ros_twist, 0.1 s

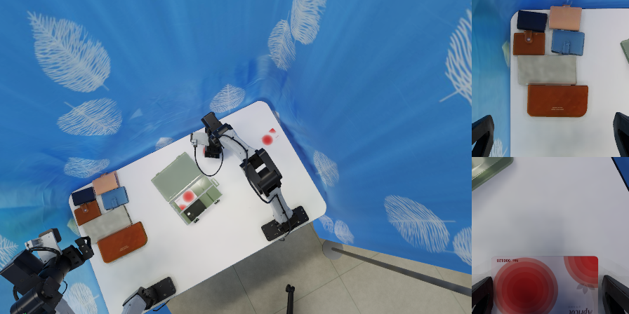R 457 -169 14, 19 37 -91, 89 -45 0, 89. L 268 356 321, 48 0 -88, 1 -100 0, 98. Camera 106 -144 1192, 20 -9 -97, -46 -89 -1

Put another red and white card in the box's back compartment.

right_twist: {linear: {x: 0.003, y: 0.006, z: 0.075}, angular: {x: 0.02, y: -0.04, z: 0.00}}
right_gripper: {position: 0.083}
left_twist: {linear: {x: 0.000, y: 0.000, z: 0.000}, angular: {x: 0.00, y: 0.00, z: 0.00}}
left_gripper: {position: 0.098}
